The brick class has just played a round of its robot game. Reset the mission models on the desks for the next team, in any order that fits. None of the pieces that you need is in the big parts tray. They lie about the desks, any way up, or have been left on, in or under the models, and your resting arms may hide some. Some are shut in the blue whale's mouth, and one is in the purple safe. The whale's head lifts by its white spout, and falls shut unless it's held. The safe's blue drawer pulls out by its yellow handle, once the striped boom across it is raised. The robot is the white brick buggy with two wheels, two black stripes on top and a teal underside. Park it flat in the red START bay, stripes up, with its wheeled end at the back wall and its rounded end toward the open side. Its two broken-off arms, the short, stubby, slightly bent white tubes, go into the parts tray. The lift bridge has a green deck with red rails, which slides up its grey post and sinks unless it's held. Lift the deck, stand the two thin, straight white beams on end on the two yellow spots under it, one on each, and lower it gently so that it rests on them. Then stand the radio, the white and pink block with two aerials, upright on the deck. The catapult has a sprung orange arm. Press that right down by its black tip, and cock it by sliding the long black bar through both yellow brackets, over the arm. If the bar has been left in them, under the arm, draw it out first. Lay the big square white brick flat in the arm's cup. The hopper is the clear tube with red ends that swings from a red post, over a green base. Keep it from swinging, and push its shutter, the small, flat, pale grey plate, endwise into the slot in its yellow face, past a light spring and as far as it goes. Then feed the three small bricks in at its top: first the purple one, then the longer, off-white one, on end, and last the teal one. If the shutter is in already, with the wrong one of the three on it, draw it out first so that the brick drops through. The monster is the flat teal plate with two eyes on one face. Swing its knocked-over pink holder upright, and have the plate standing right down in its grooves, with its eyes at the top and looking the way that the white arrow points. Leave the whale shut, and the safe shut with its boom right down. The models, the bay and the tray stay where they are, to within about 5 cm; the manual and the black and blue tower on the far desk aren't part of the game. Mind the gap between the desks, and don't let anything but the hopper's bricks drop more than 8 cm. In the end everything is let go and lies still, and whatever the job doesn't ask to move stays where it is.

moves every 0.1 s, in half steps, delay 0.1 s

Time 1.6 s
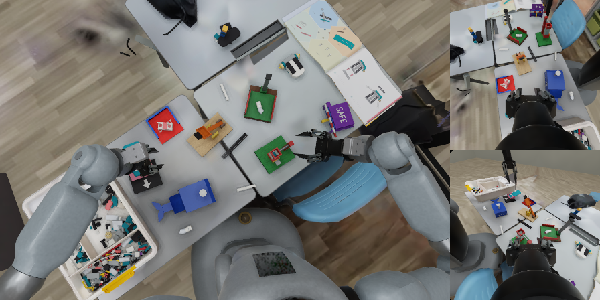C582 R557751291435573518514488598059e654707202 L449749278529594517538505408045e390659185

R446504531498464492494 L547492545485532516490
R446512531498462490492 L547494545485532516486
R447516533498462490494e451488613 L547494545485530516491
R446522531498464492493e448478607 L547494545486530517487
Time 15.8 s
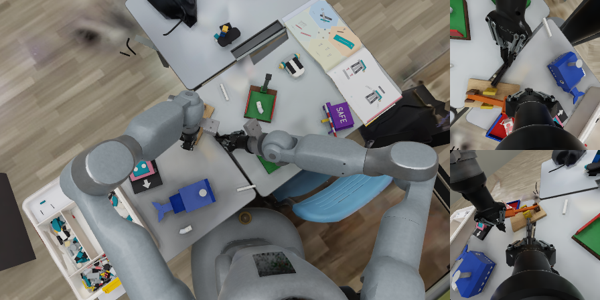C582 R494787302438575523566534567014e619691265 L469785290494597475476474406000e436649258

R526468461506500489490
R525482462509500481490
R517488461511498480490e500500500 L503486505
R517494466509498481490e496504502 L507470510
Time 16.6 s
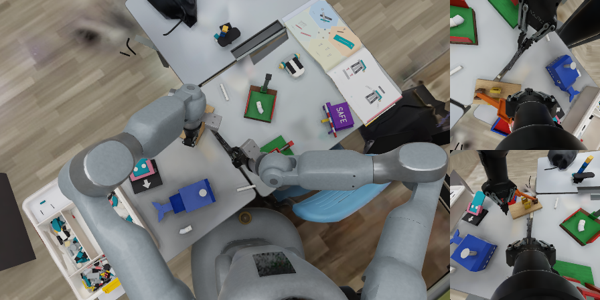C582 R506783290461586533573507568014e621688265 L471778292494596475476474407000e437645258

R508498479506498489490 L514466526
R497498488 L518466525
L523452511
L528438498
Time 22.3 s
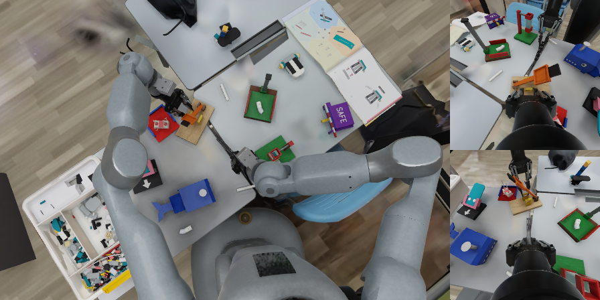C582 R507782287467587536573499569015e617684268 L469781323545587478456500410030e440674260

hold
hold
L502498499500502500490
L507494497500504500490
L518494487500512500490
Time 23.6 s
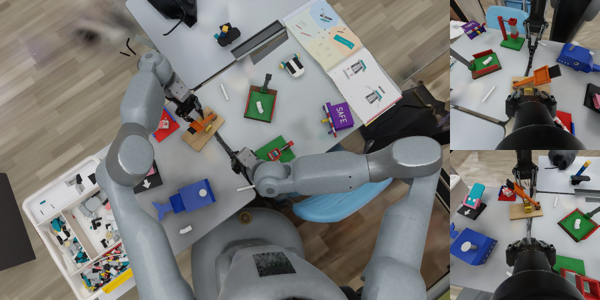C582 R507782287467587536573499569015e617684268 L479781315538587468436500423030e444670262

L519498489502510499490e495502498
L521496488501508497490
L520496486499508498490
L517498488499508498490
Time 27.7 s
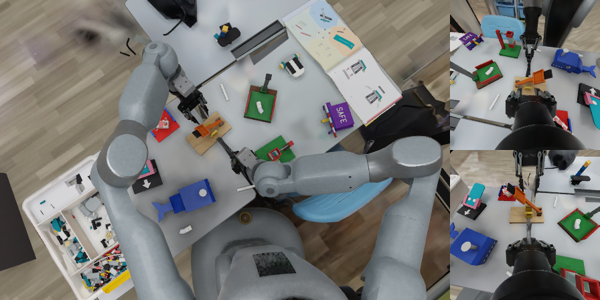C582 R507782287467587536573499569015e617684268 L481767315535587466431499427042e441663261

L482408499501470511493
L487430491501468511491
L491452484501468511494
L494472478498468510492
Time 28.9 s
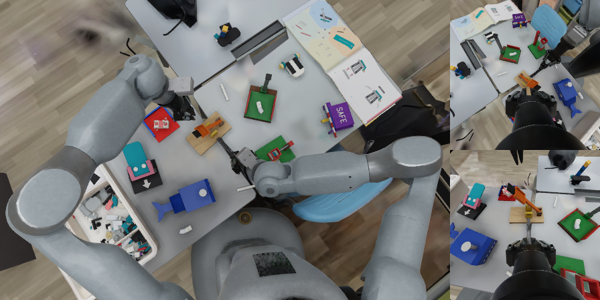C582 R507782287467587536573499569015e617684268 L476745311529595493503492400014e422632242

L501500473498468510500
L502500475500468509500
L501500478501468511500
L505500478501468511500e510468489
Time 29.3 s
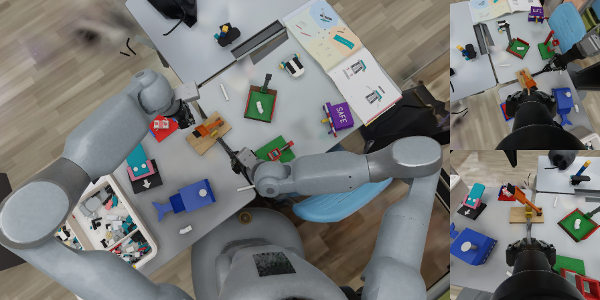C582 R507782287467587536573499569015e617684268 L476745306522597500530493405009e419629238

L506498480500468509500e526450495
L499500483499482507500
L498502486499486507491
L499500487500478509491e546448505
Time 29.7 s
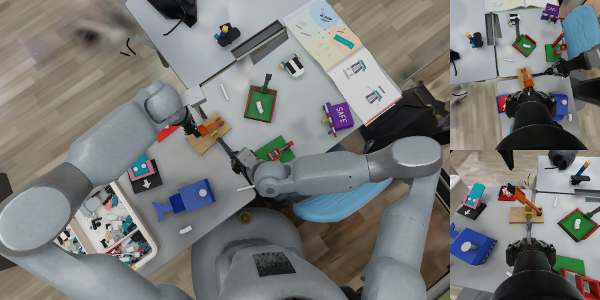C582 R507782287467587536573499569015e617684268 L477745303517598504548495412006e422622237

L501500488500480509500e551446505
L496502486500480509500
L496502486500476509500
L501500488500478509500e550460503
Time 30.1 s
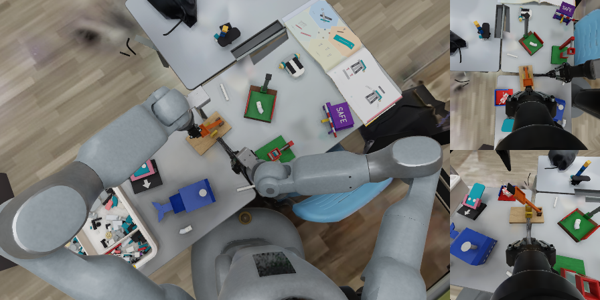C582 R507782287467587536573499569015e617684268 L477745302511599507563498422000e430614237

L498500492500490504500e535474504
L496500495
L495500498
hold
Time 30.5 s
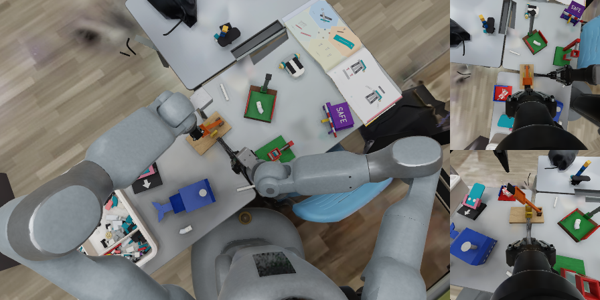C582 R507782287467587536573499569015e617684268 L478745300508599507568500427000e436610238

hold
L499524503
L500548504
L497556497502500499500e530508526
L495546498506500495500e528498518
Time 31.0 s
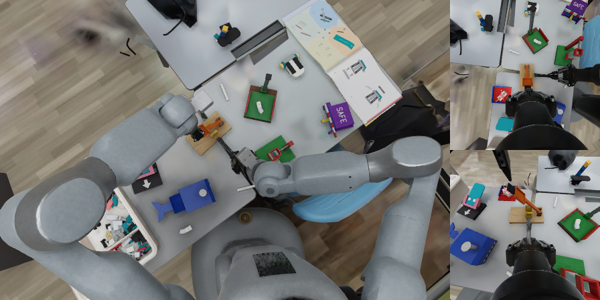C582 R507782287467587536573499569015e617684268 L478751301509599508568500427000e435613240

L480540485514500487500
L473540475520498477500
L471544465521498475500
L477544464521500475500
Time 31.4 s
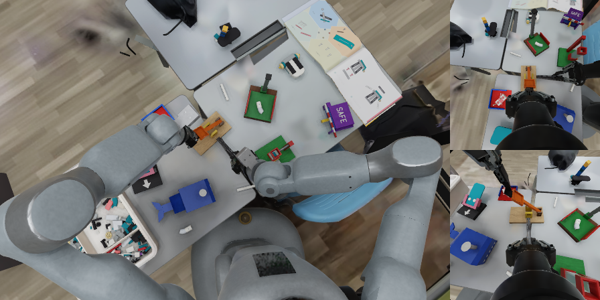C582 R507782287467587536573499569015e616684268 L475759300521595521568502427000e429616237

R497500503 L481546467521500473500
R496500506 L482550471521500473500
R495498509 L482552475521498475500
R493498510 L484550479521498475500
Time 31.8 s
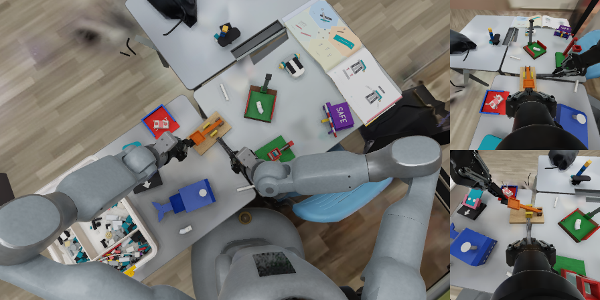C582 R507782287467587536573499569015e616684269 L471768295539584538568501426000e413628229

R493496510498500501490 L484550483521498475500
R495498509 L482548490519498478500
R498496510 L486536493511500486500
R498498505 L489526501511500491500
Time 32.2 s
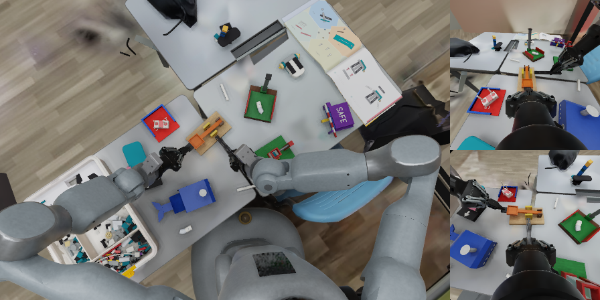C582 R506782289467588535573500569015e615684269 L470777292553569549568500427000e404643226

R495498504e490488507 L493522503513500490500
R495498504e489488509 L492526497508498490500e481550482
R500498504 L493520499506498493500e481544478
R502500504 L494514501506500495500
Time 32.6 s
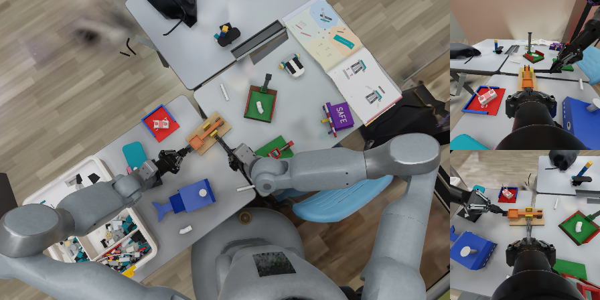C582 R505782289467588535573500569015e614682270 L469781292558561554568500427000e402652224

L495512503506500495500
L494510501
L496510500504500498500e486526474
L497510499505500496500e484536470
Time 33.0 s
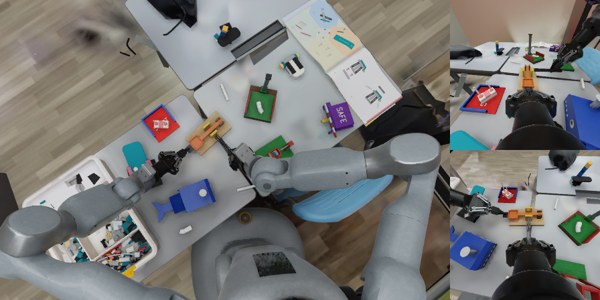C582 R505782290467588535573500569015e614682270 L469783293560557556568501427000e400657223

L495514498504500494500
L496508502
L496506500e497506493
Le496504491
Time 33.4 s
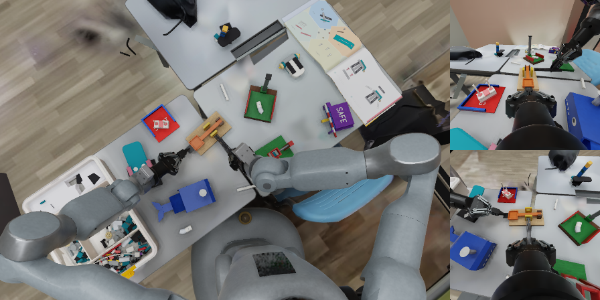C582 R505782290467588535573500569015e614682270 L469784292562553558568500427000e398662220

hold
L497504499
L497504499
L497502499
L497502497
L497502499
L499502498
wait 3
R498502501499500498490
R499504503497500497490
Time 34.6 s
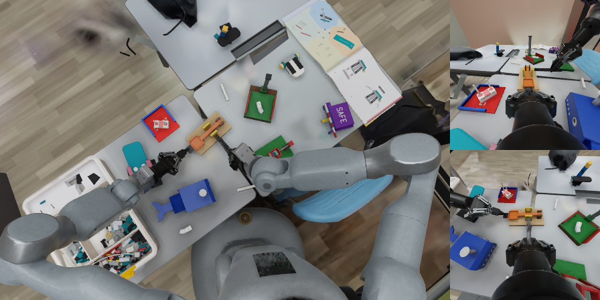C582 R505782290467588535573500569015e614682270 L469784293562553558568500427000e398662219

R497502503
R496500506
R495498503
R495498504
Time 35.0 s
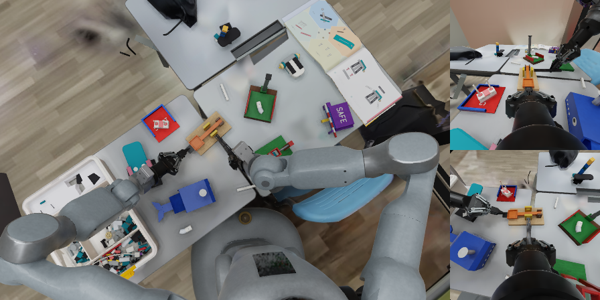C582 R505783290468589534573500569015e613682271 L469784292562554558568500427000e398662219

R495498503e492492506
R495498503e492492506
hold
hold
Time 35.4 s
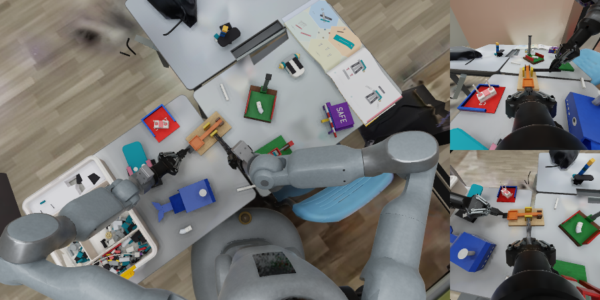C582 R505783290468589534573500569015e612681271 L469784292562554557568500427000e398662219

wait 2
R495498504
R493500508
R492500510
R490498511
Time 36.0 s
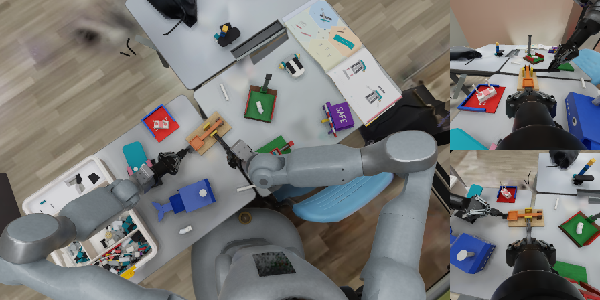C582 R504783291468589534573500569015e612681272 L469784292562554557568500427000e398662219

R493498508
R494498507
R493498508
R493496508e488490508
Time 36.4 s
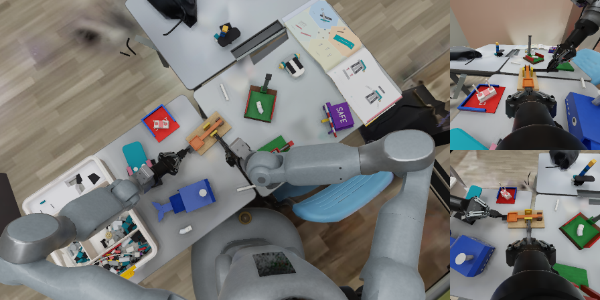C582 R503783293468589534573500569015e610681272 L469784292562554557568500427000e398662219

R493496508e488488508
R493498510
R494500507
R497500503
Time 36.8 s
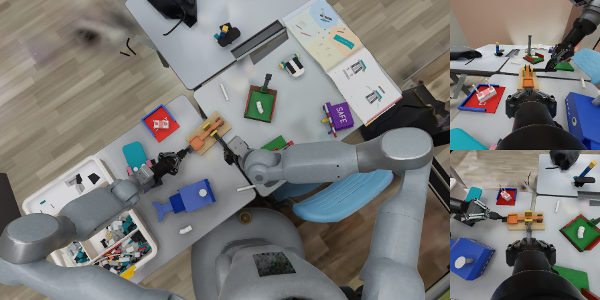C582 R501782294468589534573500569015e608679273 L469784292562554557568500427000e398662219

hold
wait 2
R494500505
R488500512
R485498516
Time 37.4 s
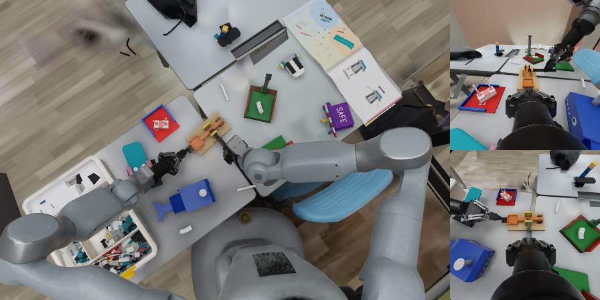C582 R500783295468589534573500569015e608679273 L469784292562554557568500427000e398662219

R487498515
R489498514
R489498514
R493498510
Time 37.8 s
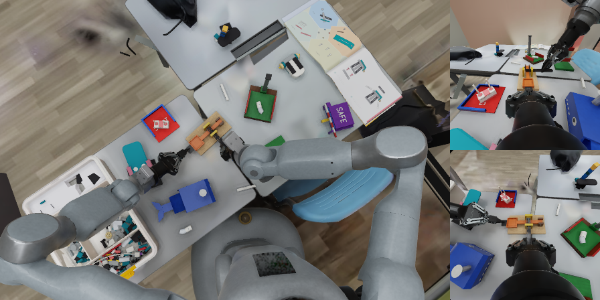C582 R498783297468589533573500569015e605679274 L469784292562554557568500427000e398662219

R494498507e487488506
R494498507e485486507
R494498507
R494500507
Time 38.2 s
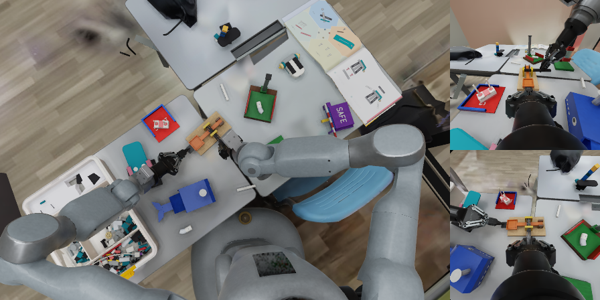C582 R497782299468589533573501569015e603678275 L469784292562554557568500427000e398662219

R493500510
R494500507
R497498503
hold
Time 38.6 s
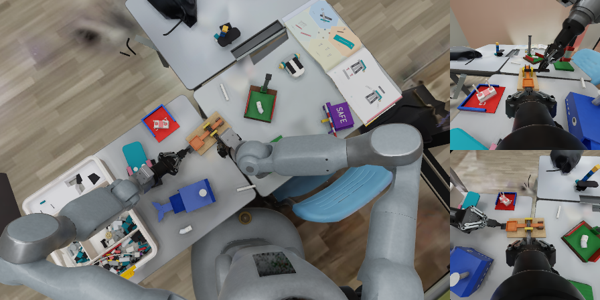C582 R495783300468589534573500569015e602678276 L469784292562554557568500427000e398662219

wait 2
R494498507
R491498513
R489498514
R493500510
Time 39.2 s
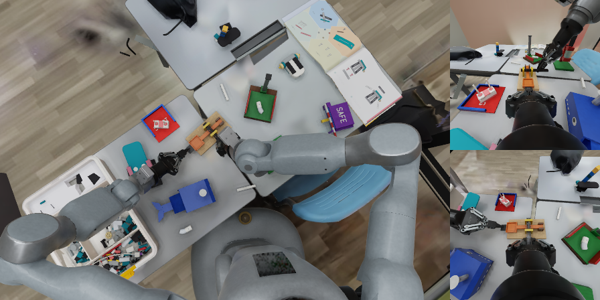C582 R494782301468589533573500569015e601678276 L469784292562554557568500427000e398662219

R494500507
R494500507
R493500508
R493500510e486490504
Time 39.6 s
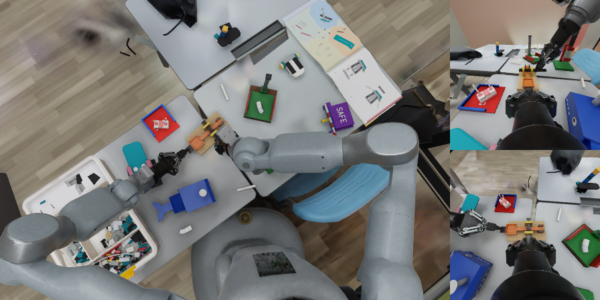C582 R493782303468589534573500569015e600678276 L469784292562554557568500427000e398662219

R493498510e487488506
R498500505499500498514
R499500503499500498514
R501500502500500500512
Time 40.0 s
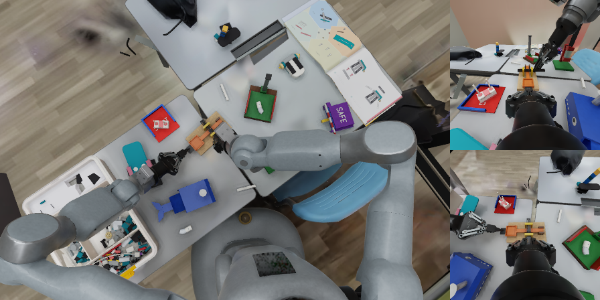C582 R492782304468589533573501569020e598676277 L469784292562554557568500427000e398662219

hold
hold
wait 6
R506472493 L500492500494500507500
R511444486 L500482500490498511500
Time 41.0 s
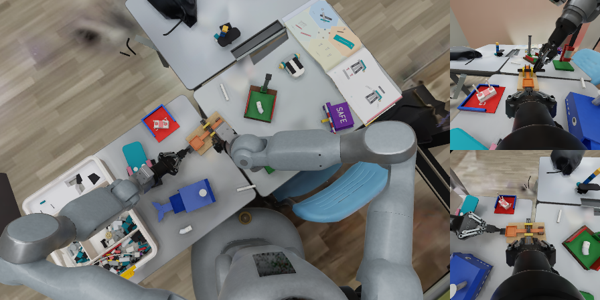C582 R492782304468589533573501569028e598675277 L468784292561555557568500427000e398662218

R508436488 L505474502491500509500
R513460466503500501500 L510462498495500504514
R522480442502502499500 L512444497498500501505
R525488425500502500500 L515436495e481474445
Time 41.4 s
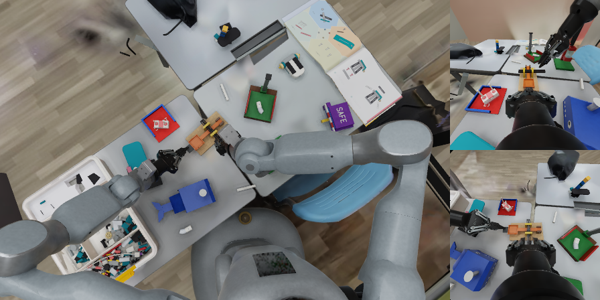C582 R495772301468588534573500568028e602671276 L468780293557562554568501427002e397656216

R513494452 L513460499e488490464
R525500458500502500500 L538480496501504497507
R543500454500506500500 L562486491501506497508
R550504437497504499500e547524478 L578482488503508497506
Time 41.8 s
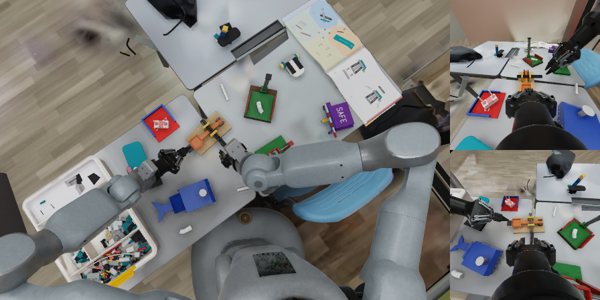C582 R500770289469588536575500566028e608671275 L472772292557562554568500427004e395652210

R531502457e533524485 L552490489503504497500
R535502466498502501500 L553492491503504497507
R553498471503506501500 L564494490503506497507
R568504462500506500500 L581488489504508494505
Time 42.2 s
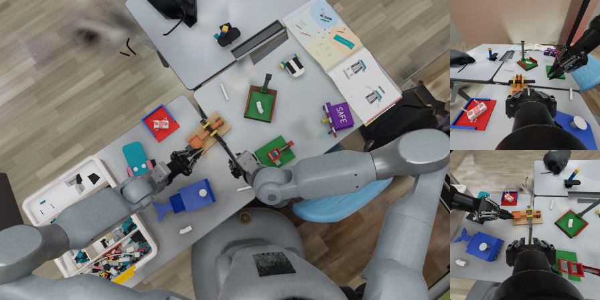C582 R509770282470588537577500563028e616674271 L484770290560560553566501425010e397653214

R542504467 L553492491503504497500e506512517
R543502474500504500500e542512472 L553492491501506497507e506514517
R556500474501506502500e557514461 L563492493503506497507
R568504466498506501500 L576490489504506494505
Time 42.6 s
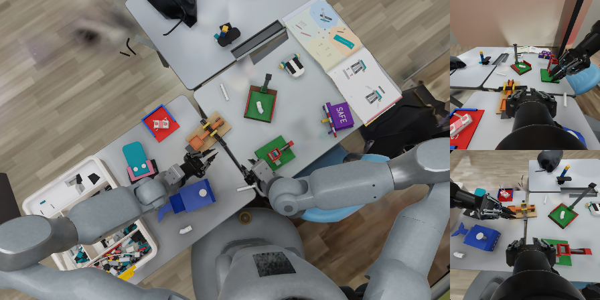C582 R520770277471587539579499561028e626675265 L495769288563558552563501422017e399655220

R544504475 L552492489500504496500
R544504482500504500500 L553492491501506497508
R561500489 L566492494503506497507
R575504485499506498500 L579490486502506495505
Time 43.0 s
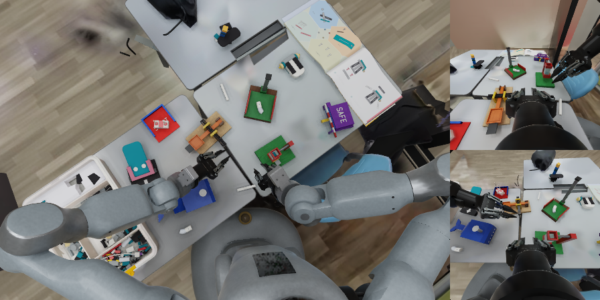C582 R531770274471587541581500558028e637674257 L507768286566556550561500421024e402658227

R548502494e545502450 L550492490
R545500501500504500500e547500445 L552492489503504497507
R560500510 L565494492503506497507
R568502513500504500500 L577490486502508495505
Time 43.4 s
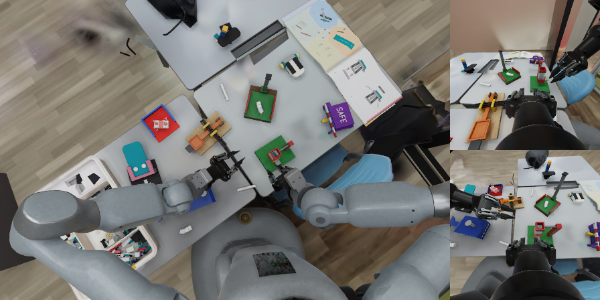C582 R543770273472587542583500556028e647672246 L518768284568554549558501419031e407661233

R547502511 L549492493e515522519
R520500504 L542494492501504497508e510522513
R505500502 L540494495503504497507
L540492495503504497505
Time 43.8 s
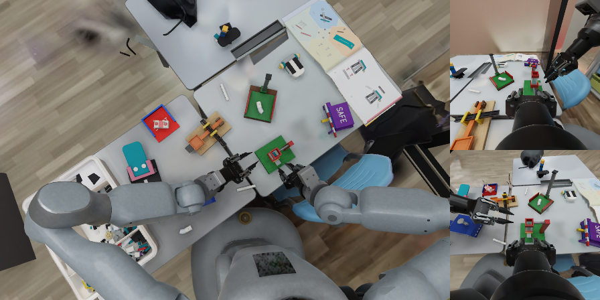C582 R550770275473587542584500554028e654669237 L529767282570553548556500417038e411664239

L531496497
L526494499
L521496497
L518496496501502497500
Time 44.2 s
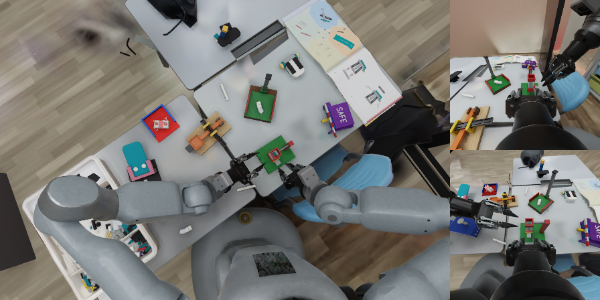C582 R550770275473587542584500555028e654669237 L534766282571552547555501416041e414666242

L518496496
L515496500e516496515
L515496500e516494517
L513498499
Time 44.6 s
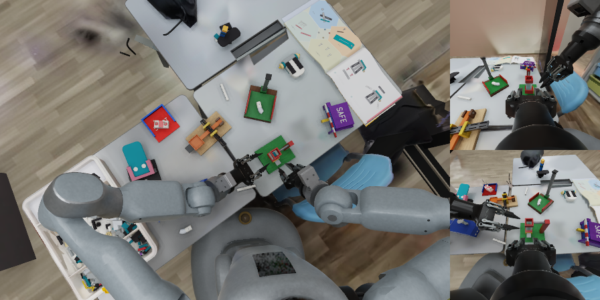C582 R550770275473587542584499555028e654669237 L537766281572551547554501416041e416667244

L511496499
L506496499
L506496499
L504498500
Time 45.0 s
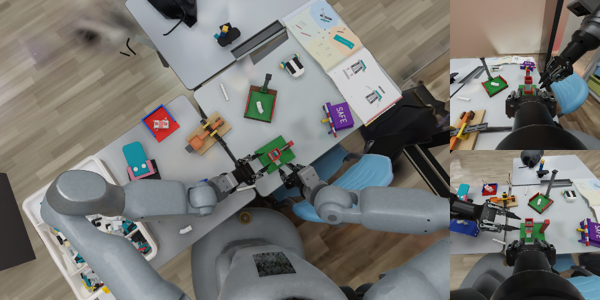C582 R550771275473587542584499555028e654669237 L538766281572551547554501416041e417667245

L504498500
L504498500
L504498500
L504496500
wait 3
L518508511
L536520521
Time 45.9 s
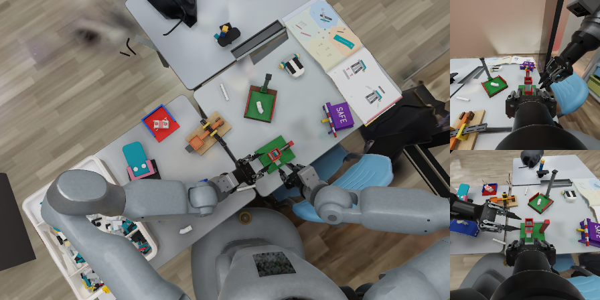C582 R550771275473587542584499555028e654669237 L539766281572551547554501416041e418667246

L536524525
L529522524502500499500
L514512516
L503506507e514496511
